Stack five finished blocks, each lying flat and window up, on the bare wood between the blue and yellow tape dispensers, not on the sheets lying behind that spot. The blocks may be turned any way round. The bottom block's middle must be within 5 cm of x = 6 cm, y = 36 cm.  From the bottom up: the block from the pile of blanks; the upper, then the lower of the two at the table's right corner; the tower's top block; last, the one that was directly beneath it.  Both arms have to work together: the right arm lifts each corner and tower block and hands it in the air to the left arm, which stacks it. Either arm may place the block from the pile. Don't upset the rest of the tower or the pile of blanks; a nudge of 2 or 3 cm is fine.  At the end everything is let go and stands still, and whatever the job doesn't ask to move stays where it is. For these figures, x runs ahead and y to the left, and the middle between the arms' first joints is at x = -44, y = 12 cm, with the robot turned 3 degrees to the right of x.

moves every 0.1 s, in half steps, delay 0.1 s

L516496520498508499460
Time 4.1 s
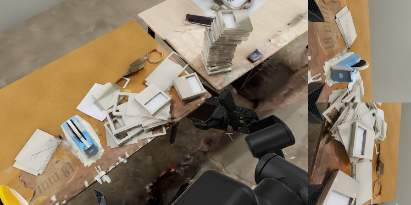C561 R538718363435558549561502579108e608704261 L428717280455526585588500547108e501692153

L531492540496518498460
L554480568495532497460e415524511
L569476587493538496460e392534530
L576470598491544500467
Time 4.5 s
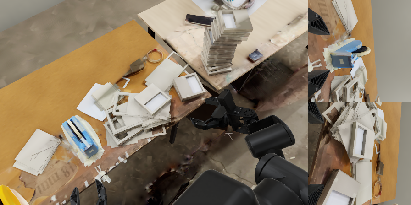C561 R538718363435558549561502579108e608704261 L436716290470532590595498532065e489696156

L581472603491546500478
L577470606493546501490
L578476608493546501500
L576480607492546502500
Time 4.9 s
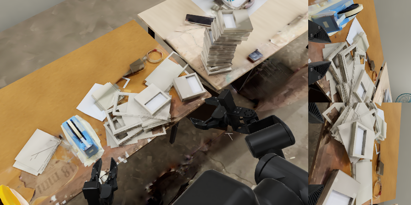C561 R538718363435558549561502579108e608704261 L453713310502539592600497500038e467704174

L577484606489546503500
L575486605490546506500
L578486608491546504500
L577496606490544506500
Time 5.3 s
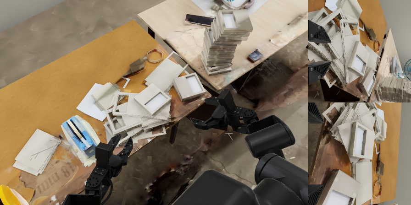C561 R538718363435558549561502579108e608704261 L470712331531547583594497466038e450703202

L577498606490544506500
L574502602492544507500
L567504598493542510500
L552506576493532508500
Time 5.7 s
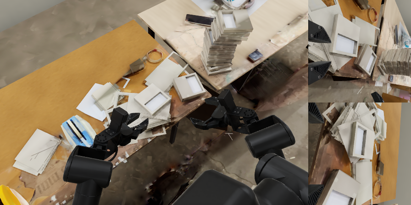C561 R538718363435558549561502579108e608704261 L487712352554553565578496438038e442693230

L538502559496522507500
L518504530497510505500
L506500510e495484513
Le493492501
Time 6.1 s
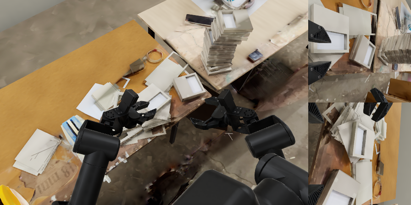C561 R538718363435558549561502579108e608704261 L493713361560557556569497428038e443684245

L496502500
L496502500
L496502500
hold
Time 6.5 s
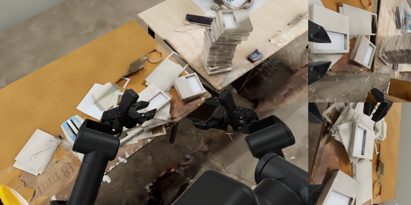C561 R538718363435558549561502579108e608704261 L493713361560557556569497428038e443683245

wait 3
L509516509
L518530517
L532548524502500501500
L538560530
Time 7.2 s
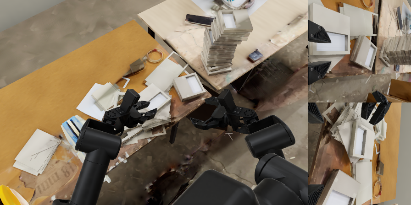C561 R538718363435558549561502579108e608704261 L495717364560557556570498428038e444684246

Re516492504 L531556522e522498519
Re519490506 L524540515e511492517
R505502503 L509518509499498502461
R500500500 L508504502499500502461
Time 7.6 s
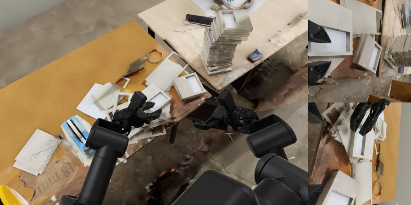C561 R538718363435558549561502579108e610703261 L499726368559557557570498429032e448684249

L506498501500500500473
L504498500500500500491
L504498500500500500491
L504498500500500500491
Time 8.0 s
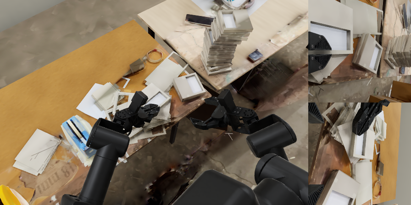C561 R537718363435558549561502579108e610703262 L500727368559558557570498429009e448684250

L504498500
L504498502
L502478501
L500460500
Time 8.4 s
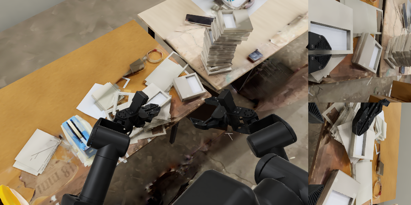C561 R537718363435558549561502579108e610703262 L500727368559558556570498429009e449684250

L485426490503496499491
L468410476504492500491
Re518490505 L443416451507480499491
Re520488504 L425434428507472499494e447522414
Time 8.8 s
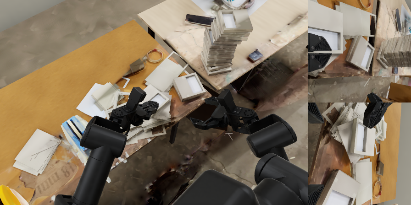C561 R537718363435558549561502579108e611703262 L497712364556557560574499432002e444683246

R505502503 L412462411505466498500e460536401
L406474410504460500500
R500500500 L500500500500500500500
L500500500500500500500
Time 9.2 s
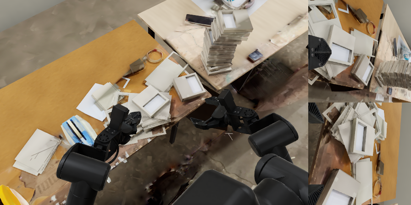C561 R538718363435558549561502579108e613702262 L481704350540555573587501451000e438690230

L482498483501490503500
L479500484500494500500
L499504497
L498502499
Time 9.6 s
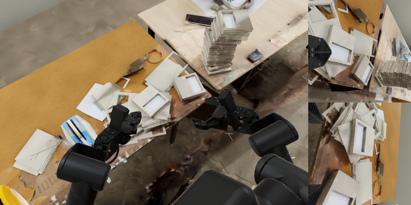C561 R538718363435558549561502579108e613701262 L481704350541554574587501451000e438690230

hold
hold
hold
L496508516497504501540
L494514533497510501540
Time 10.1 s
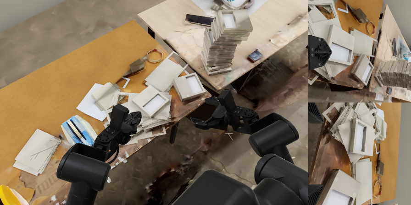C561 R538718363435558549561502579108e613701262 L481704350541555573587501451004e437689231

L489520558497516501540
L488528573496520500540
L483530582495520502540
L483530582495522502533
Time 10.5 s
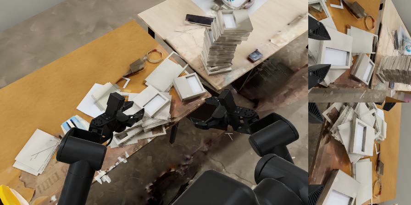C561 R538718363435558549561502579108e613701262 L479709362551556566580498440057e436682239

L485524565496518503519
L485522549498510504508
L493512526
L498504508e500486512
